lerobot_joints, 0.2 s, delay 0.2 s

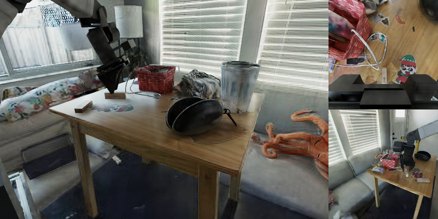R joints 27 130 108 -61 23 70, 420 181 37, 28 -30 -91, -71 -71 1, 41. Camera 105 -440 244, 62 67 -40, 73 -68 -1
{"j1.pos": 26.9, "j2.pos": 129.9, "j3.pos": 108.2, "j4.pos": -60.8, "j5.pos": 23.3, "j6.pos": 70.3, "grip.pos": 56}

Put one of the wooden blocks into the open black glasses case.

{"j1.pos": 26.0, "j2.pos": 130.3, "j3.pos": 106.9, "j4.pos": -58.8, "j5.pos": 23.4, "j6.pos": 68.5, "grip.pos": 55}
